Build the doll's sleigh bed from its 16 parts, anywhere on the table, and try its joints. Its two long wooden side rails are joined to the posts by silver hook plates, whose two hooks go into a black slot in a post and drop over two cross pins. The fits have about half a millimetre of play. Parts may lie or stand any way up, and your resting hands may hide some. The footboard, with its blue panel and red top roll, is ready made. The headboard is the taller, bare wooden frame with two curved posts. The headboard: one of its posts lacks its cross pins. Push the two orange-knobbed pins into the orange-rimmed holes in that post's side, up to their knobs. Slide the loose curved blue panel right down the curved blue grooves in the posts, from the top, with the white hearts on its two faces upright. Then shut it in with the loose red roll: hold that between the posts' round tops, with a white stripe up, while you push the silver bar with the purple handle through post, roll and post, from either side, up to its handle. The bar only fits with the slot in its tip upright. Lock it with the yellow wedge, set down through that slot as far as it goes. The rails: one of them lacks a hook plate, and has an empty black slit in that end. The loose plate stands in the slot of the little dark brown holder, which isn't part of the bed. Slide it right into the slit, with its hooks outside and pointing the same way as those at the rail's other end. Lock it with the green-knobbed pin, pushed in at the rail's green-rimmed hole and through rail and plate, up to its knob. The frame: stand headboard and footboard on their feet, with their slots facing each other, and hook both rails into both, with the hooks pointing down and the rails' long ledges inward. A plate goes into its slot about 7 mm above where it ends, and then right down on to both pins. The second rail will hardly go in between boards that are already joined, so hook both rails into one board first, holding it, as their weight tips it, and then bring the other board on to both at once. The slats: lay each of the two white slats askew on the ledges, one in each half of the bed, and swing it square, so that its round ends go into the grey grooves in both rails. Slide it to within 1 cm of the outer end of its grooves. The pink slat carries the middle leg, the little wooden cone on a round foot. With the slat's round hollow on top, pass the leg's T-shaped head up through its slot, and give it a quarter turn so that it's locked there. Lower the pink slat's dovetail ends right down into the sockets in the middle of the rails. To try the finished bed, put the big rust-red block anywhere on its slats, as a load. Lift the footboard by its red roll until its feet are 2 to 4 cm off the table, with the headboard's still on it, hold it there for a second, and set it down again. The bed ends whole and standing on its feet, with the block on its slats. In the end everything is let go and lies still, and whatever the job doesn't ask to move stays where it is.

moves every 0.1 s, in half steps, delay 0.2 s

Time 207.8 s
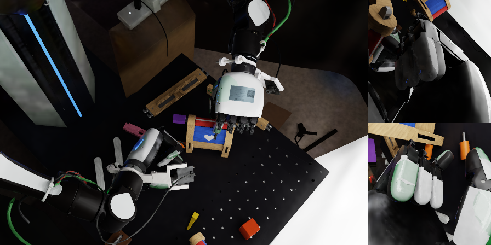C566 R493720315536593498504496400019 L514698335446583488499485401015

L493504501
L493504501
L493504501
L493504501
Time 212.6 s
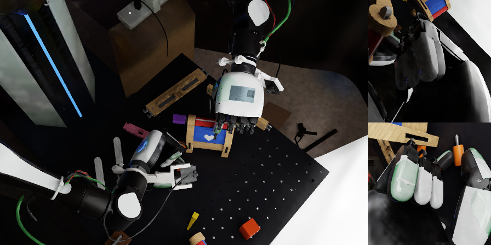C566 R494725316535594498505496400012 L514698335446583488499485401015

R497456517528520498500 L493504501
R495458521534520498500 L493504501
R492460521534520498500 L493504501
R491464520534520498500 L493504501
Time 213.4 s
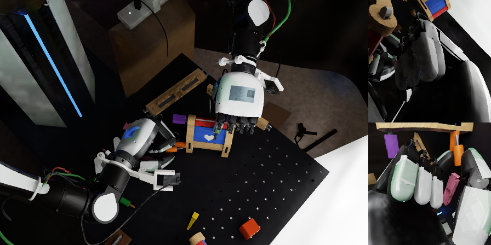C566 R488718326532591526484532407011 L514698335446583488499485401015

R504474507521514493500 L493504501
R504480507517510495500 L493504501
R507480507519510493500 L493504501
R510480507517510492500 L493504501
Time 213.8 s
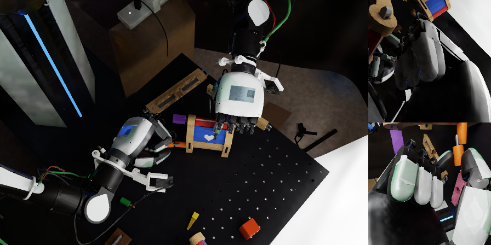C566 R486717329534587535478543413011 L514698335446583488499485401015

R510482507516510493500 L493504501
R510482507516510493500 L493504501
R511482509516510493500 L493504501
R510484504511508495500 L493504501
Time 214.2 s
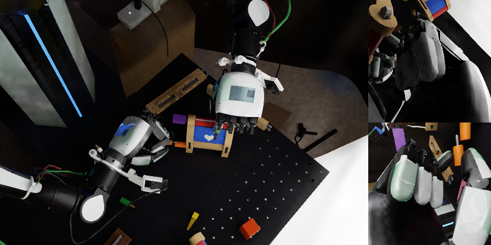C566 R485717330536584541473551419011 L514698335446583488499485401015

R513482499506506494500 L493504501
R514480495504504493500 L493504501
R517478492503504492500 L493504501
R517480492502504493500 L493504501
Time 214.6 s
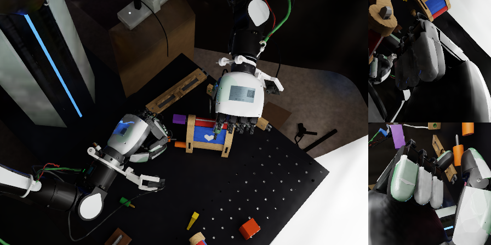C566 R484718332537582544472555422011 L514698335446583488499485401015

R519480491502504493500 L493504501
R513486490502504496500 L493504501
R509490492 L493504501
R503496497 L493504501
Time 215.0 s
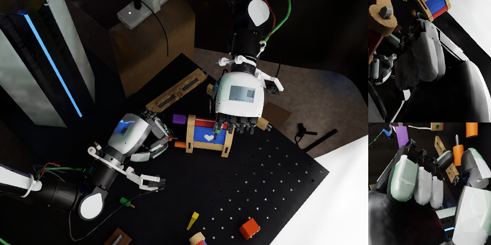C566 R485716332539580545472557423011 L514698335446583488499485401015

L493504501
L493504501
L493504501
L493504501
R504502499503506503500 L493504501
R509504497506510506500 L493504501
R509506497507512507500 L493504501
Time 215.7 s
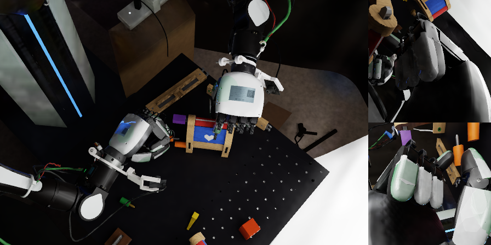C566 R486715331540580545471557423011 L514698335446583488499485401015

R507506499507510507500 L493504501
R501506501503506506500 L493504501
R498504504 L493504501
R497502506 L493504501
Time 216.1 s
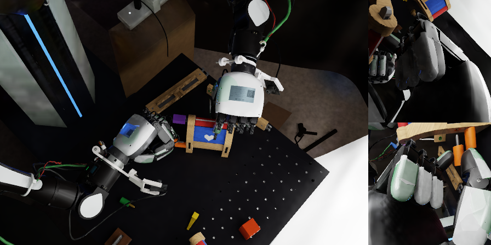C566 R488715330541579545464559428011 L514698335446583488499485401015

L493504501
L493504501
L493504501
L493504501
L493504501
L493504501
L492504500
L493504501
L493504501
L493504501
R506500497 L493504501
R511498497 L493504501
R510498499 L493504501
R507498499 L493504501
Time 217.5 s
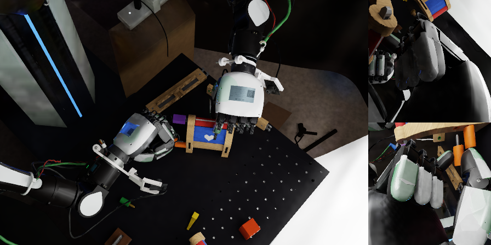C566 R488716330540580545463559428011 L514698335446583488499485401015

R504500502 L493504501
L492504500
L493504501
L493504501
L493504501
L493504501
L493504501
L493504501
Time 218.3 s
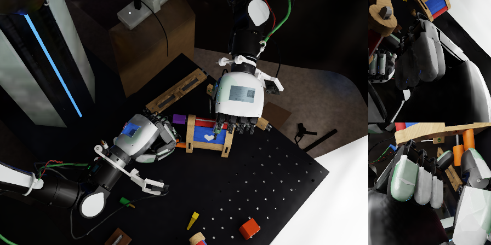C566 R489716330540580545463559428011 L514698335446583488499485401015

L493504501
L493504501
L493504501
R501498501 L493504501
R503498503 L493504501
R507498502 L493504501
R510498499 L493504501
R511500497 L493504501
R514500498 L493504501
R510500499 L493504501
